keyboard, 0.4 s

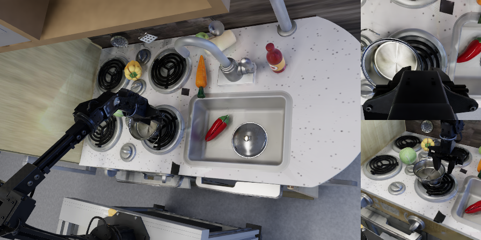R -414 626 222, 0 100 1, 99 0 -11, 27. Camera 765, -45 85 28, 88 47 0

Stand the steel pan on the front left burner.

> f17 x1
